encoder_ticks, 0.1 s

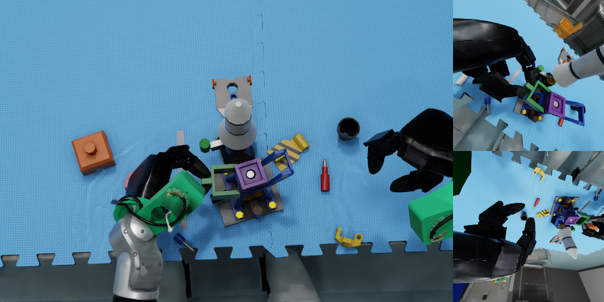R joints -31 -73 31 24 5 -41 22, 285 -209 188, -14 34 -93, 67 72 16, 26, tips -3 66 134, -3 99 132, -43 38 56. L joints -14 6 -7 -6 31 34 -24, 313 45 101, 0 -76 -65, -100 -2 2, 9, tips 11 -80 129, 11 -92 130, -37 -38 67. Camera 79 29 1040, 29 -2 -96, -7 -100 0
1700,1214,2397,2315,2104,1580,2296,26,-3,66,134,-3,99,132,-43,38,56,1893,2116,1967,1984,2396,2433,1779,9,11,-80,129,11,-92,130,-37,-38,67

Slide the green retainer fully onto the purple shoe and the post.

1700,1214,2397,2315,2104,1580,2296,32,-2,67,134,-3,99,132,-43,38,56,1900,2144,1999,1987,2371,2407,1762,0,11,-80,129,11,-92,130,-37,-38,67
